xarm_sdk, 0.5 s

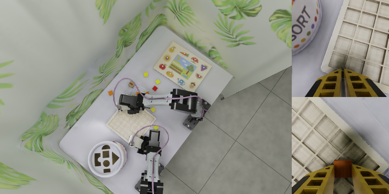R 344 -11 23, 24 24 -94, 71 -71 0, 25. L 178 121 19, 54 19 -82, 33 -94 0, 4. Camera 155 66 1352, 11 -14 -98, -78 -62 0
right.set_servo_cartesian([343.8, -10.9, 23.4, -180.0, -19.7, 45.1])
right.set_gripper_position(222)
left.set_servo_cartesian([178.2, 121.4, 19.5, -179.9, -34.7, 19.2])
left.set_gripper_position(34)

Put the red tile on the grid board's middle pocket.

right.set_servo_cartesian([334.2, -67.4, 72.5, -181.5, -22.3, 28.5])
right.set_gripper_position(350)
left.set_servo_cartesian([177.2, 118.2, 17.6, -180.0, -33.5, 18.8])
left.set_gripper_position(27)
